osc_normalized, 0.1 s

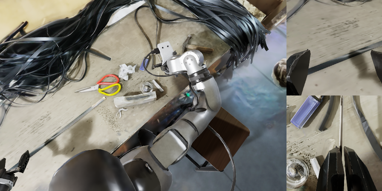R 239 -359 66, 40 -13 -91, -35 -94 -2, 5. L 290 276 116, 71 -33 -62, -36 -93 9, 80. Camera 49 -93 711, 22 -18 -96, -63 -77 0

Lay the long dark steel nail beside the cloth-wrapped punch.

[-0.047, -0.075, -0.013, -0.001, -0.005, -0.105, 1.00, 0.000, 0.000, 0.000, 0.000, 0.000, 0.000, -1.00]
